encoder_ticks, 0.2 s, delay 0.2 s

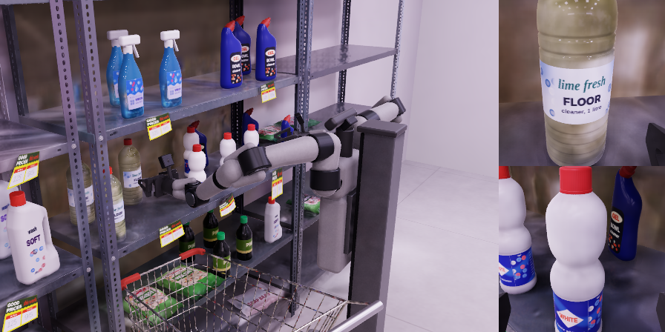R joints -90 94 -108 -107 87 -35 -35, 448 -285 150, 78 62 -1, 62 -78 -1, 89. L joints -85 60 -103 -86 97 -38 5, 616 313 128, 99 -14 0, -14 -99 -1, 89. Torso joints 480. Base. Camera -616 1553 802, 52 -78 -34, -84 -55 0
1020,3112,819,826,3042,1645,1646,89,1076,2736,879,1071,3155,1621,2102,89,480,0,0,2048

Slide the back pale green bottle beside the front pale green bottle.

1020,3112,819,826,3042,1645,1646,90,1065,2713,849,1090,3187,1621,2104,90,480,0,0,2048
